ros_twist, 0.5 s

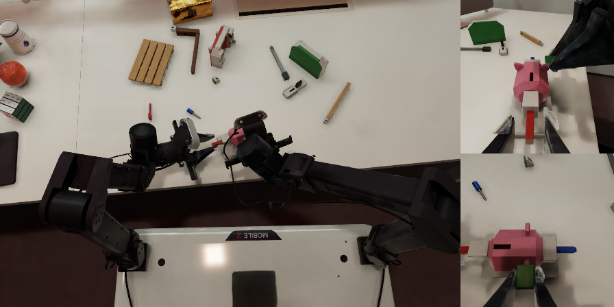R 277 -1 93, 67 23 -70, 34 -94 1, 15. L 280 100 75, 31 -92 -25, -95 -32 2, 29. Camera -36 55 902, 33 0 -95, -3 -100 -1

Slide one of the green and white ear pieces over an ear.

right_twist: {linear: {x: 0.013, y: 0.003, z: -0.015}, angular: {x: 0.01, y: 0.00, z: 0.00}}
right_gripper: {position: 0.000}
left_twist: {linear: {x: 0.000, y: 0.000, z: 0.000}, angular: {x: 0.00, y: 0.00, z: 0.00}}
left_gripper: {position: 0.030}
